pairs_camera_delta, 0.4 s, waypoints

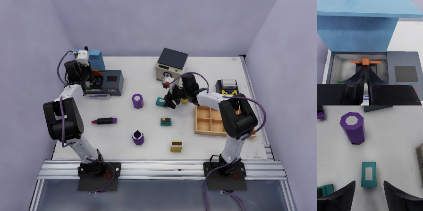R 42 -34 1027, -80 4 60, 30 -84 45, 62. L -372 -187 1031, 3 -60 80, 100 1 -4, 5. Camera 957, -1 -47 -88

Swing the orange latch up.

R: rotation rx=-0.1 ry=+0.0 rz=+0.0 grip=-1 | L: position x=+0 y=-16 z=-2 rotation rx=-1.8 ry=-1.0 rz=+1.0 grip=-1
